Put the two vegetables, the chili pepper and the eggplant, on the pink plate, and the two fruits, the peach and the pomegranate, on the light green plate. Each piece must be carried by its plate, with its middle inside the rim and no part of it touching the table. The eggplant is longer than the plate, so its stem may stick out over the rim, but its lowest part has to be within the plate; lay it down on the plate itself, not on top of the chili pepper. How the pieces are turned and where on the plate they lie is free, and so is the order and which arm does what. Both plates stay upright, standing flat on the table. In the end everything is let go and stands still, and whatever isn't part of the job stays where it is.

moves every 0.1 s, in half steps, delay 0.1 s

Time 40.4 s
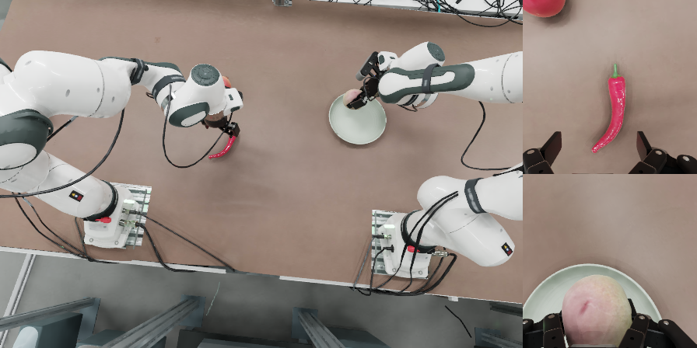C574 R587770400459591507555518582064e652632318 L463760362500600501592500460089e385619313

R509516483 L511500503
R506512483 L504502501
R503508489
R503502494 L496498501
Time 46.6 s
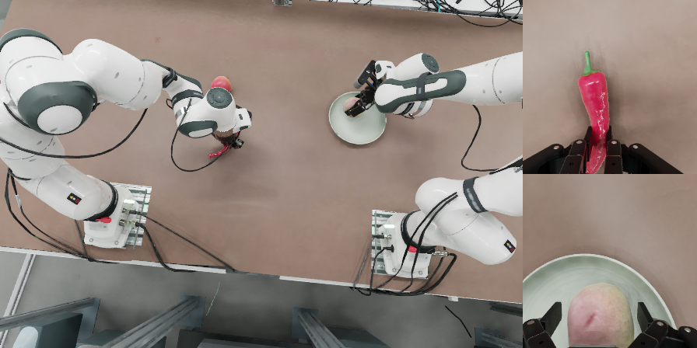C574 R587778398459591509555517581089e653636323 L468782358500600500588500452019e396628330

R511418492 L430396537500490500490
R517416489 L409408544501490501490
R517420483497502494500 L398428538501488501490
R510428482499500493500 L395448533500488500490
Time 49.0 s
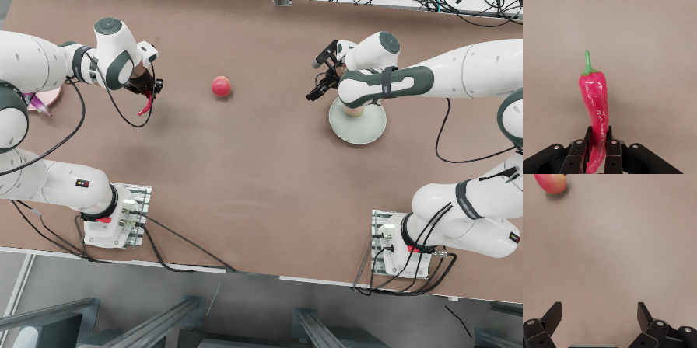C574 R546755401458590513563518576089e632629319 L396759398499600501600501506019e372617311

R443488513509508497500 L402486520500484500490
R442488515507510499500 L402488523500484500490
R442488515507510499500 L402488526501484499490
R440490513506508500500 L401490527500484500490
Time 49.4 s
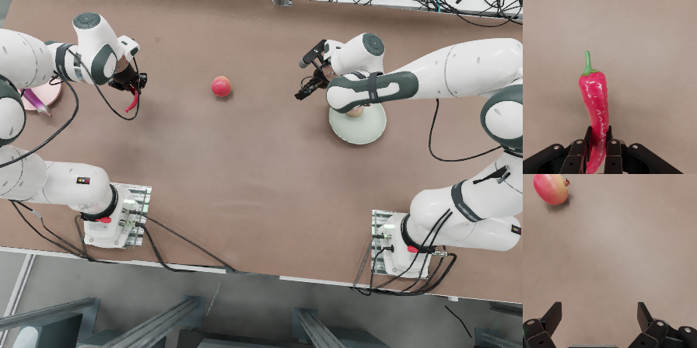C574 R536755402460590516566516573089e625630321 L382759402499600502599501517019e370617312

R439490515507508502500 L402492528499484499490
R438492516506508503500 L405496528499484499490
R435494516506508503500 L405500528499484499490
R433498518504508504500 L402504528497484500490
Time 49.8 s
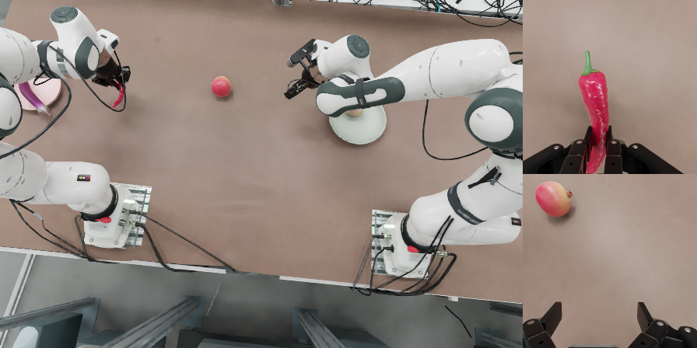C574 R527754403461590520569514571089e618631322 L368757406499600503596500528019e367617313

R430498517504508504500 L402506528497484500490
R429498519504508504500 L401506527499484499490
R429498519504508504500 L401506527497484497490
R429498519506508506500 L402506526497486497490
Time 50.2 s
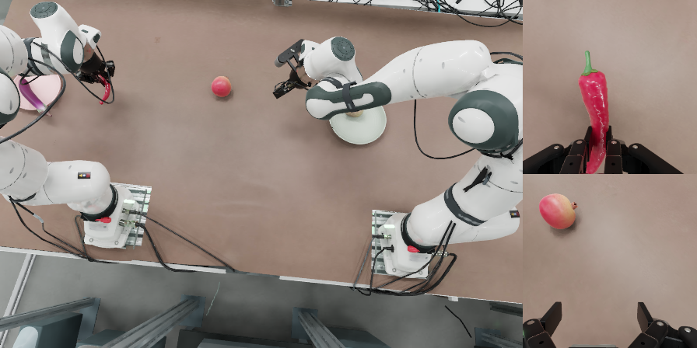C574 R517754404462590522572514568089e612633323 L354758411498600503592501539019e365618317

R428496520506508506500 L402506526497486497490
R428498520506508506500 L404506524497486497490
R429496522504508504500 L406506524497486497490
R429496522504506504500 L405508523497486497490
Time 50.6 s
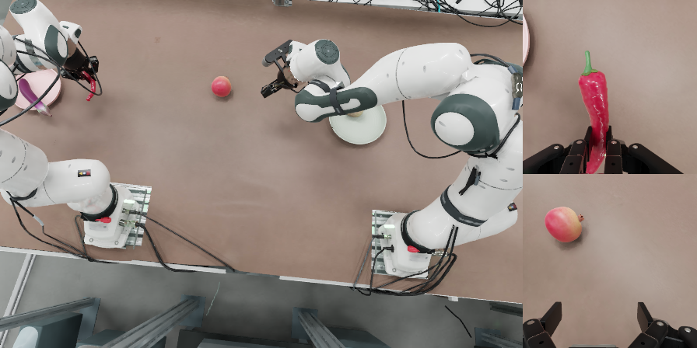C574 R507755405461589525574514566089e605636324 L339758414497600503588501548019e362619322

R429496522504506504500 L405508523499486496490
R429498522504506504500 L406508521499486496490
R430500520504508504500 L406510521499486496490
R429500522503508503500 L408510520500486494490
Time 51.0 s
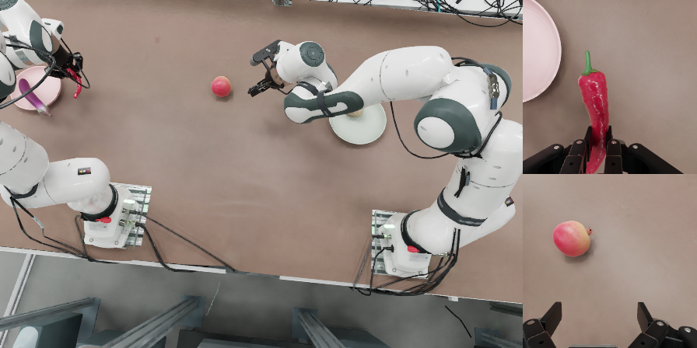C574 R497755406461588528576514564089e598640325 L324759417496600503583502556019e358621327

R430500520503506503500 L411512520500486494490
R429500522503506503500 L411514520500486492490
R430500523501506501500 L411516520500488492490
R432502522501506501500 L412516521500488492490
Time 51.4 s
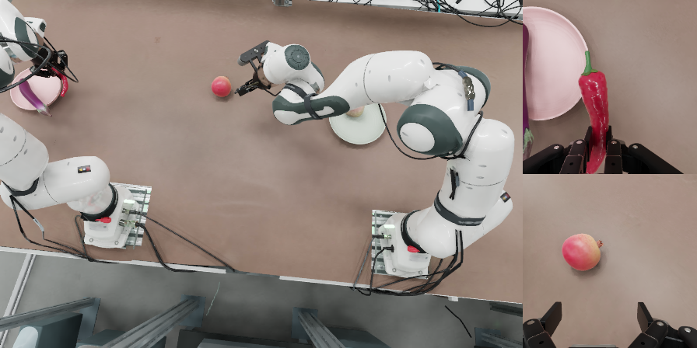C574 R487756407460587530578514561089e591644325 L310760419495600503578502563019e354624333

R433502523503506500500 L411520520502488493490
R436504523503506500500 L412524521502488493490
R440504522 L413526520502490493490
R457500519 L440520516500494492490
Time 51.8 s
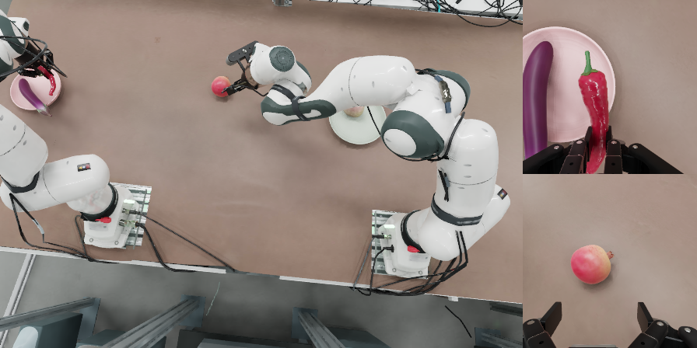C574 R477757409461586532579514560089e585649326 L295763421495600502573502569019e350628339

R463500519 L450522515500496492490
R470500521 L459522515503496492490
R471500519 L460522514503498492490
R473500518 L463522511503498492490
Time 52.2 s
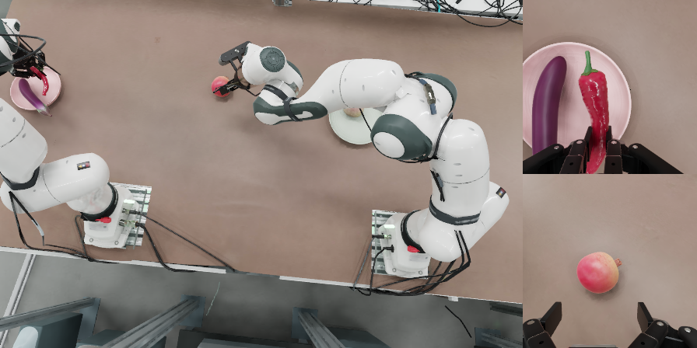C574 R472758410461586532579514559089e581654326 L287766423495600502570502572019e346632343

R477498514 L469518508503500492490
R481498512 L479518507503500492490
R484498513 L487516507502502493490
R487498513 L493516507502502493490
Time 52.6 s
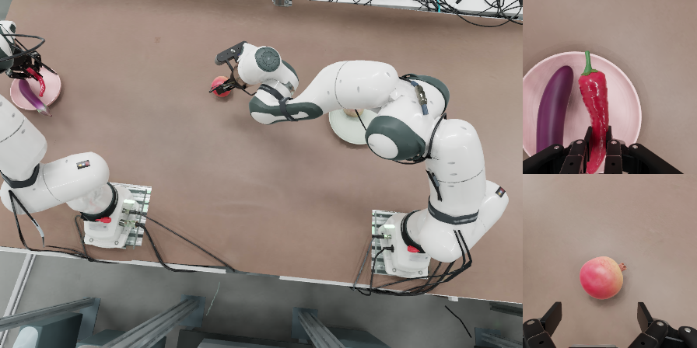C574 R469759411461586532579514559089e580656327 L282769423495600502569502573019e343634346

R487500513 L494516508504502493490
R487500513 L493518507504502493490
R487500513 L491518506504502493490
R491498511 L491514506504502493490
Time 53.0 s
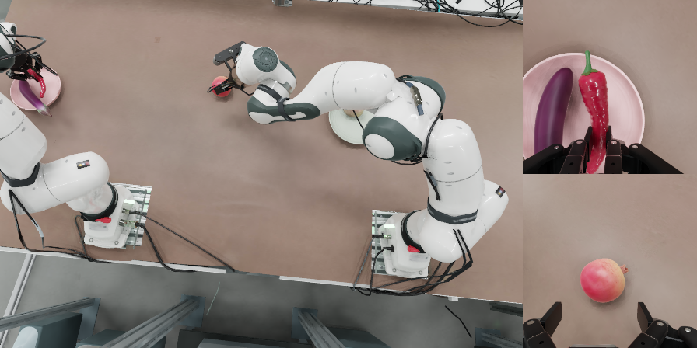C574 R468761412461586532579514559089e579658328 L281772423496600501568502573019e342636348

R493494510 L494508508506502494490
R497492508 L497504508506502494490
R497490508 L500502508506502494490
R498490507 L500500508506502494490
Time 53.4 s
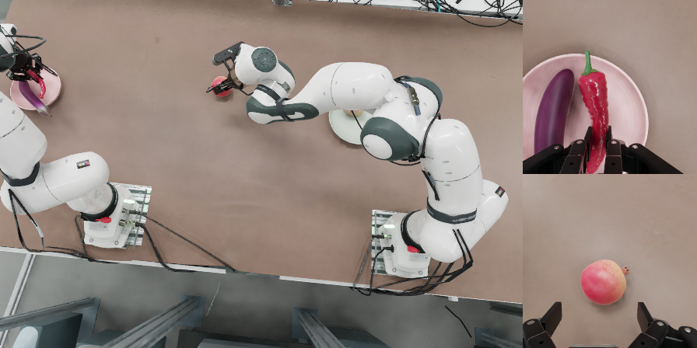C574 R467761412461586532579514559089e578659328 L280773423496600500568503573019e342637348

R498492507 L500500508506502494490
R498492507 L501502507506502494490
R498492507 L501502507506502494490
R498492507 L501502507506502494490
R498492507 L501502507506502494490
R497492506 L501502507506502494490
R497494503 L500502506504502496490
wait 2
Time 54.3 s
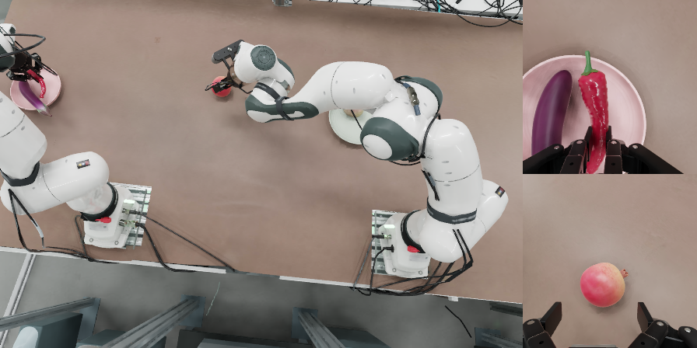C574 R467760413461586533580513559089e578659328 L280773424497600502569500573019e341637348

hold
hold
hold
hold
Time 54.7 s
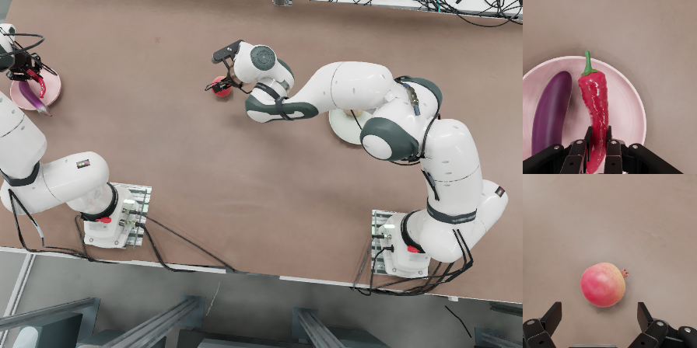C574 R466760413461586533580513559089e578659328 L280773424498600503569500572019e341637349

hold
hold
hold
hold
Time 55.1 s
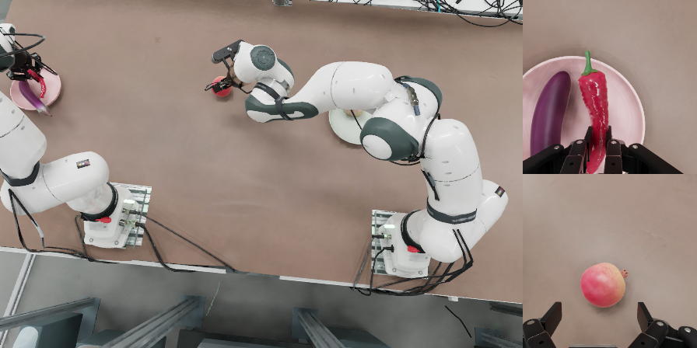C574 R466760413461586533580513559089e578660328 L280773424498600503569499572019e341637349

R493518507503494500500 L500510500
R484534513506488497500 L500522500
R476554521510478493500 L500532500
R467566526513472490500 L500538500
R461572532511476492500 L500534500
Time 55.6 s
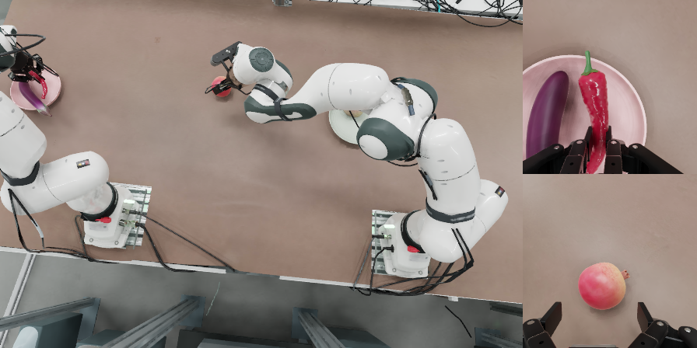C574 R465764414462586533577510563089e576664329 L280776424498600503569499572018e341638350

R457572533510482496500 L499526501
R459564532507488499500 L499514501500500500517
R461556532506492500500 L499506501500500500517
R469542528503494500500 L499500501500500500517
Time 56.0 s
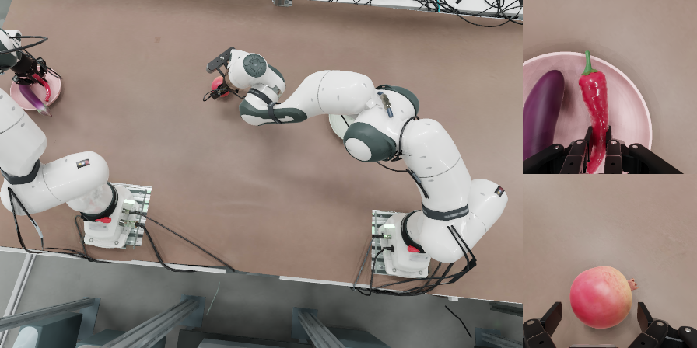C574 R461775417462586533573506569089e573675332 L280780424498600503569499572023e340640351

R474528525503494500500 L500498500500502500508
R481514518503496500460
R487504513501496501460
R493498507501496501460 L501486499
